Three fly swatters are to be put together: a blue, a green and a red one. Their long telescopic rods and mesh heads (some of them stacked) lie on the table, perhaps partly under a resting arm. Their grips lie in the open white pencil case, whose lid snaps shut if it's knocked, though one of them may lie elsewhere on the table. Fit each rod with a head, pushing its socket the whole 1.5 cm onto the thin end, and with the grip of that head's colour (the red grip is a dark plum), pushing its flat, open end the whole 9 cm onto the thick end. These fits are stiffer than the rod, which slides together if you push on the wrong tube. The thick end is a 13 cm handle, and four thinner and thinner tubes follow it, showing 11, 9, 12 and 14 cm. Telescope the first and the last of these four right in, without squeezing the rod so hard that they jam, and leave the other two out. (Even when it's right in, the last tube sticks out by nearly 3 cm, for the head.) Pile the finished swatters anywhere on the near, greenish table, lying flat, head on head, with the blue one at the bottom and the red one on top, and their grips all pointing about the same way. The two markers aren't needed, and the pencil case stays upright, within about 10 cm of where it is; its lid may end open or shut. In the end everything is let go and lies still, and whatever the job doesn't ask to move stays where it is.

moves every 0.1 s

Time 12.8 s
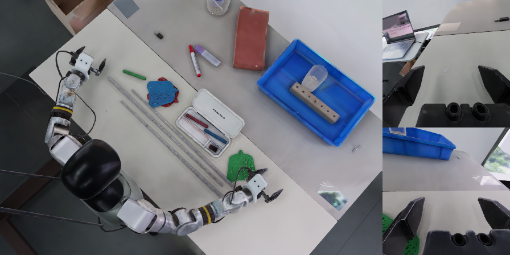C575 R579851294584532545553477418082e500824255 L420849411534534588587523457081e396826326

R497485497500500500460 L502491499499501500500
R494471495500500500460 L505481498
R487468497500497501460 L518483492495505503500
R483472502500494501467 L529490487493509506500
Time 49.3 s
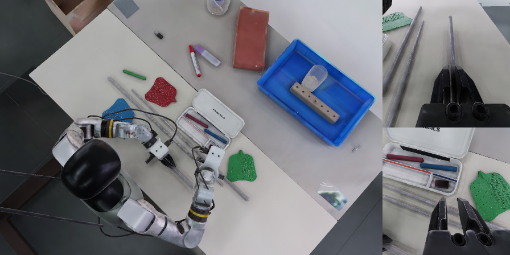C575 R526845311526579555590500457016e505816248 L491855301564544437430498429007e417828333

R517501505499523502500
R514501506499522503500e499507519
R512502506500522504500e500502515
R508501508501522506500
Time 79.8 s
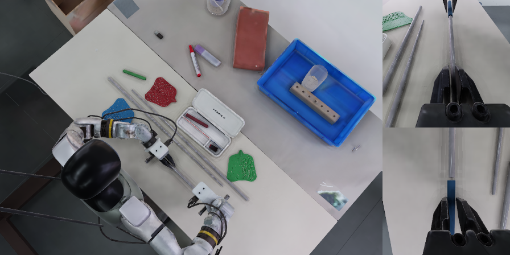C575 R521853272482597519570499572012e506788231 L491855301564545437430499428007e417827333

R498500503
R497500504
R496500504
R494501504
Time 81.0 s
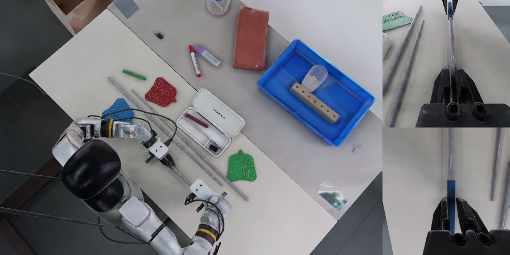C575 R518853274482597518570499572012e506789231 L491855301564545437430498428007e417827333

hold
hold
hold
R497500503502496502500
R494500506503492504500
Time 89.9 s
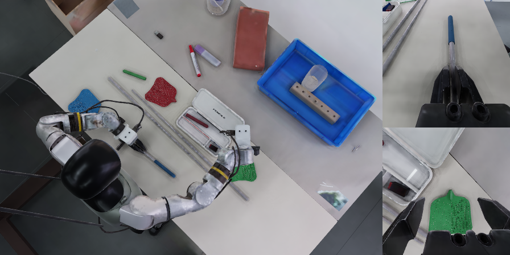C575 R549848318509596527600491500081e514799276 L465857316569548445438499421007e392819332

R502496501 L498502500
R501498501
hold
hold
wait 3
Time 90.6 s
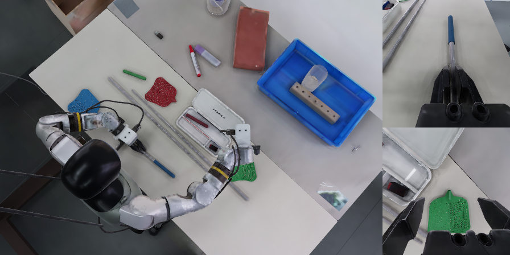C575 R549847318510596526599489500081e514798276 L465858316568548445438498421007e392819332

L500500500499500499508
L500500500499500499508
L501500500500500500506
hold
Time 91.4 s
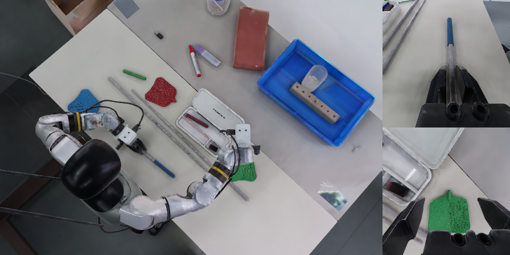C575 R549847318510596526599489500081e514798276 L465856315568549445438498422013e393819333

L517473503500501500500
L532483504
L530494504500501501500
L527504504499502504500
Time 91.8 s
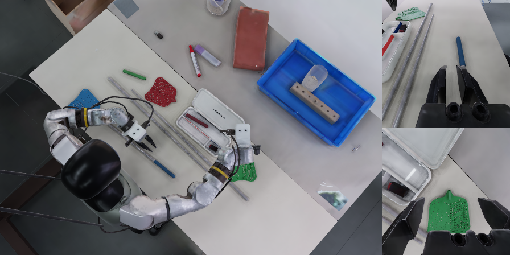C575 R549847318510596526599489500081e514798276 L475848316568547444436500423013e400819337

L531506505500502504500
L536507506501502503500
L523509506501501504500
L520509506501501504500
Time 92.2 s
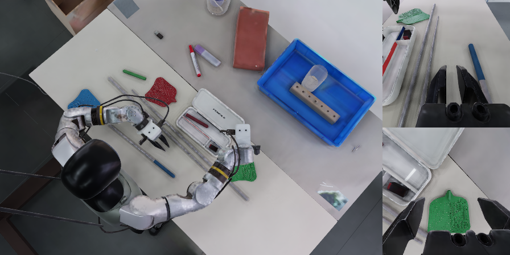C575 R549847318510596526599489500081e514798276 L486850317565549442434499425013e412822339

L520506506
L522504506
L517505506501500502500
L514504505
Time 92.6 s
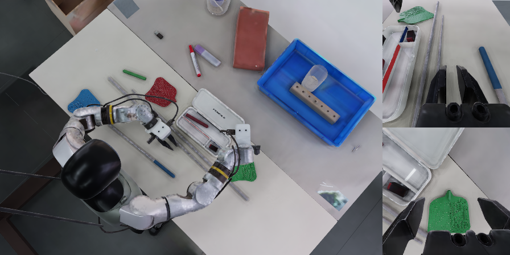C575 R549847318510596526599489500081e514798276 L493851318563550441433497426013e419822339

L512502505
L511500504501501500500
L510500504
L509500503
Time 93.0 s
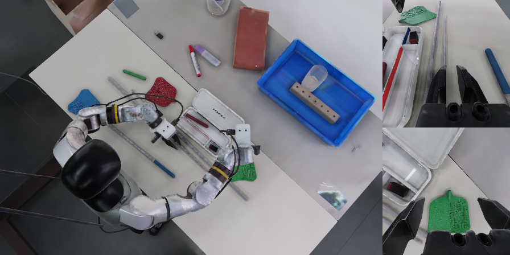C575 R549847318510596526599489500081e514798276 L496852318562550440432497426013e423822339

L508500503
L509499503
L507499503
L504499502
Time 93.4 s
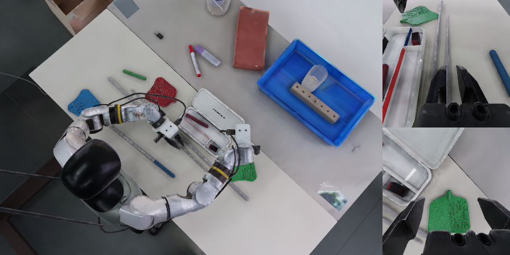C575 R549847318510596526599489500081e514798276 L498852319562551440432497426013e425822339

L502498502
L502497501
L502497501
L502497502
L502498501
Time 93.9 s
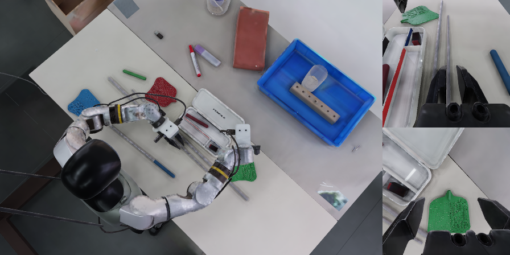C575 R549847318510596526599489500081e514798276 L498852319562551441432497426013e425822339

L502499501
hold
hold
hold
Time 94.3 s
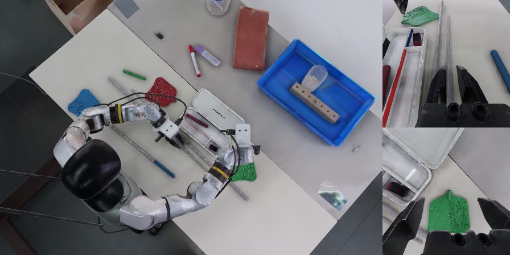C575 R549847318510596526599489500081e514798276 L499852319562551441432498427013e426822339

hold
R501505499500500500460 L504502497501501500500
R501511498500499500460 L508505494
R501516497500499501461 L509509493
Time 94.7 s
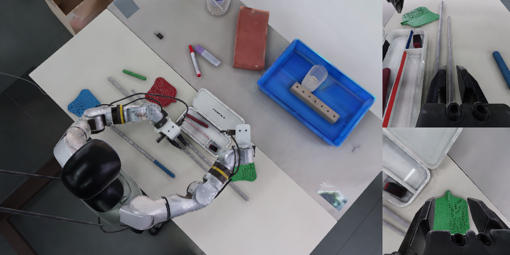C575 R550848318511596527599489501042e514799276 L501852318562551440431498427013e427822339

R500518496500499501480 L508511493
R500518496500499501492 L505512497
R500517497 L503511498
R500516498 L501511499
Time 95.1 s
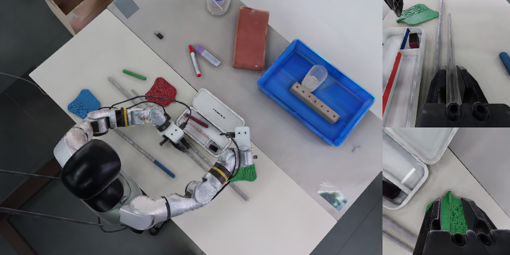C575 R550854318510596527599489502028e513801277 L502856317562551441432498427013e430823337

R500515497 L500511499
R500514497 L500511499
R499514497 L499511499
R499510494 L499508499
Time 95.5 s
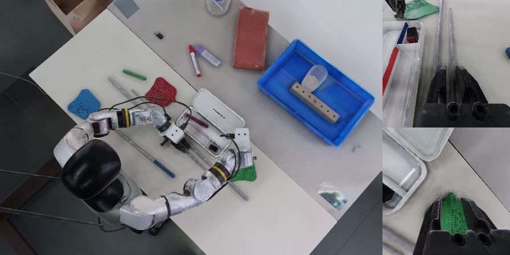C575 R550857317510596527599489502028e512802279 L503858317562551441432499427013e431823336

R500506492 L499505499
R499503493 L498504499
R499503495 L498503499
R498503497500500501480 L498503498500500502491
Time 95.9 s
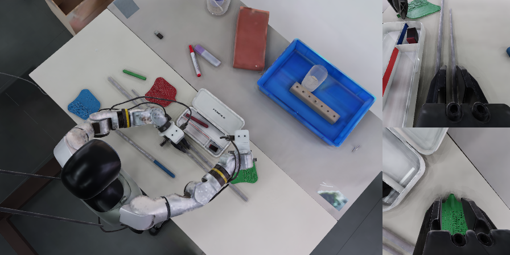C575 R551858316511596527599488502023e512802277 L503858317562551441431499427011e431823336

R499503497500500501480 L498502498500500502491
R498503498500500501491 L498502498
R499503498500501501493 L498502499
R499503498500501501492 L498502499
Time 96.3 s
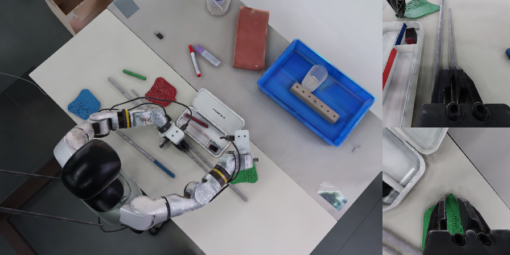C575 R551858316511596527599488502017e512802277 L503859316562551441432499427006e431823336

R499503498500500501492 L498502500
R498495498 L497497500500500500505
R498487497 L495493500
R494483492499496501490 L483491500498500499500
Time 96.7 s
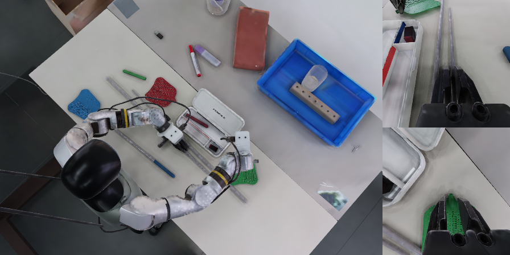C575 R550856314510596527599489502017e513802273 L501858316562552441432498427006e428823336

R491483489499491501490 L474490499497501498500
R483488480498485501490 L468488499497501496500
R478492476498480501490 L467486499497501495500
R482494484500484501490 L479487498498501495500
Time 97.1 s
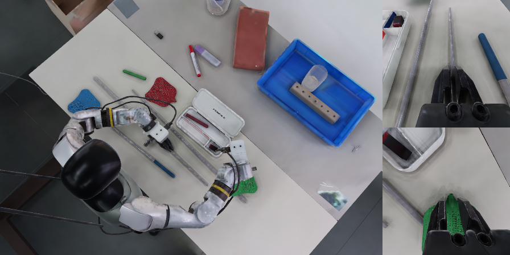C575 R546853304504597523598492517017e515801261 L488858317561551440432496427006e417824337

R481493486501483501490 L490488498498501495500
R481493480500481501490 L496490499499500495500
R486493483500485501490 L496493501499500496500
R484492486502483501490 L499494501499500497500
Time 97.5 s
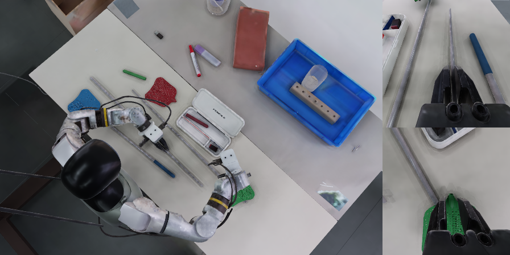C575 R540853296497598521593495536017e515799251 L485856316562549439431498428006e413824337

R482493479501482501490 L502494501
R486493481501485500490 L502495501
R484492485502484501490 L502495501
R484493480501483501490 L502495501
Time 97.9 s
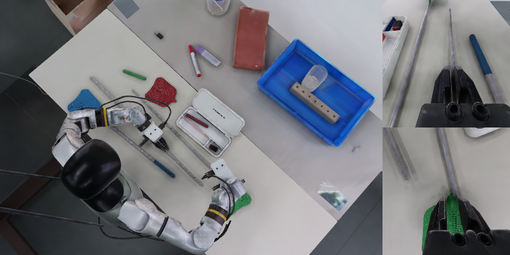C575 R534852287491598518585498553017e513795243 L485856317563548438431498428006e413824337

R488494481501485501490 L502496501
R487493489502486501490 L501498500
R488494490501488500490
R489495488501489500490
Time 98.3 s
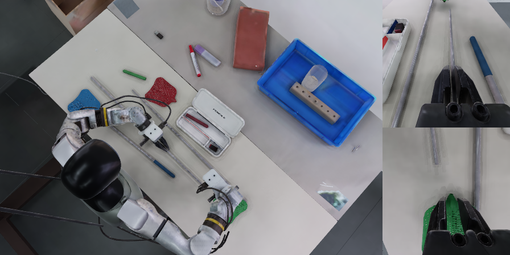C575 R528851279486598514575501566017e511791238 L486855317563547438431498428006e413824337

R492495493502491500490
R494496500502495499490
R494497505502497499490
R494499506
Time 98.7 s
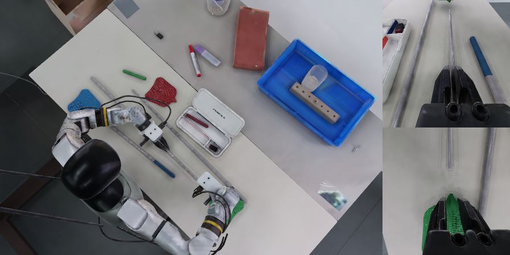C575 R525851279484598515570501571017e510789237 L486855317563547438431498428006e413824337

R496499504500499499490
R496499504
R497500505
R497500506
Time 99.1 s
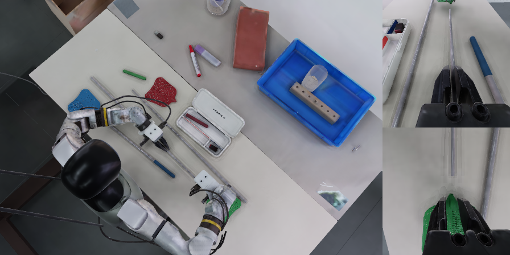C575 R522851280484598514570502572017e510789237 L486855317563547438431498428006e413824337

R500499505
R502498503
R503498502
R503499502
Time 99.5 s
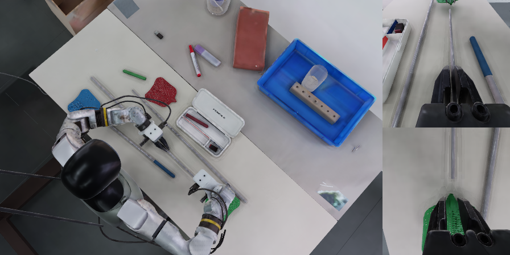C575 R522851281484598514570502572017e510789237 L486855317563547438431498428006e413824337

R503499502
R503498501
R503498502
R502498501e499504498
hold
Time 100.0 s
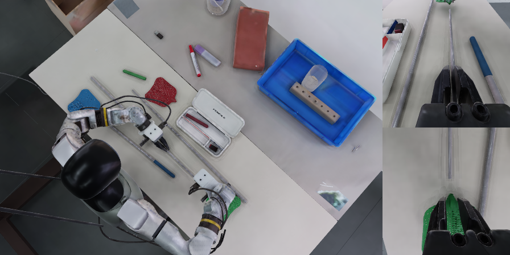C575 R522851281485598515570500571017e510790237 L486855317563547438431498428006e413824337

hold
hold
hold
hold
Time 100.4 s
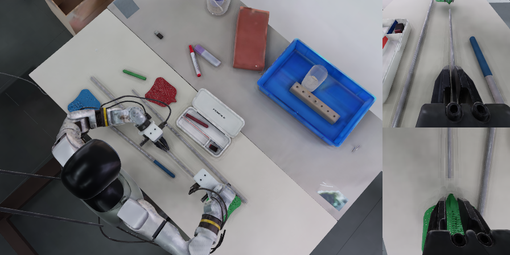C575 R523851281485598515570499571017e510790237 L486855317563547438431498428006e413824337

hold
R497503502
R494505504500501500490
R493506504500502501490
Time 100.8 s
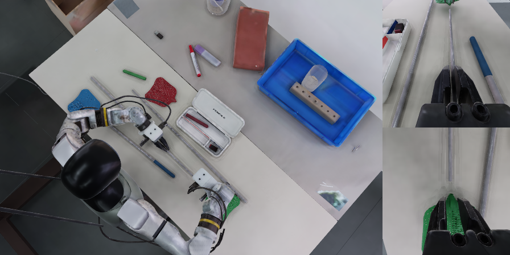C575 R521852282485598515570500571017e510791237 L486855317563547438431498428006e413824337

R493506504
R494505504501502500490
R496503503
R496501503
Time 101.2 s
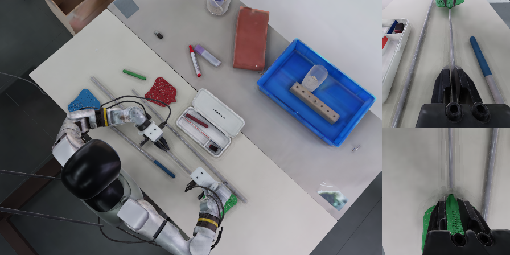C575 R520853283485598516571499570017e510792237 L486855317563547438431498428006e413824337

R496501503
R496501503
R498501502
hold
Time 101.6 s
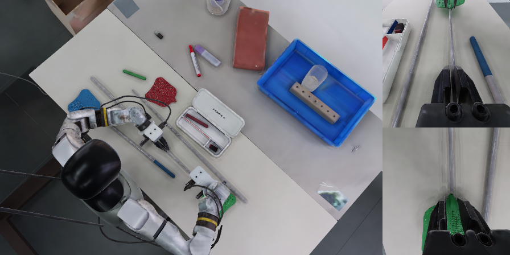C575 R519853284485598516572500570017e510793237 L486855317563547438431498428006e413824337

hold
hold
R499500503
R498500504
R497500504
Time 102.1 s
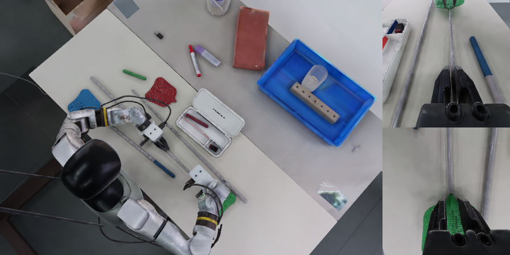C575 R518853285485598516572499570017e510793238 L486855317563547438431498428006e413824337

R496501503
R496501503
R497500503
R498500502
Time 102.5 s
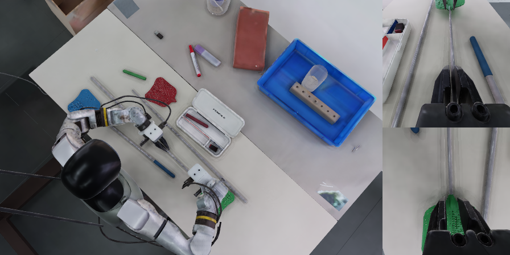C575 R518853286485598516572499569017e511794238 L486855317563547438431498428006e413824337

R497500502
R498500502
R498500501
hold
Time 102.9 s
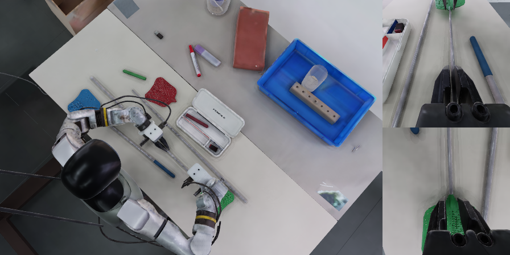C575 R517853286486598516572499569017e511794239 L486855317563547438431498428006e413824337

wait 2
R494502506 L506500494
R489503510500499501490 L513501489
R486504513501499501490 L517503485
R485505513 L518503483501500501500
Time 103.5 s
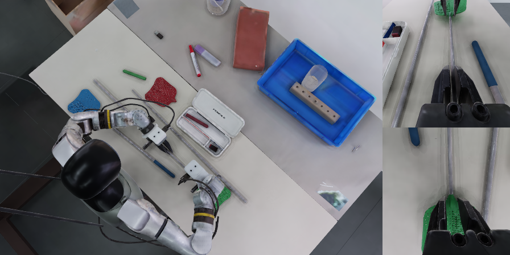C575 R514854290485597517572499570017e511797240 L490855313563547438431498428006e416825336

R486505512 L517503484
R487504511500500501490 L515503486
R490503507 L511503489
R491503506 L509502491
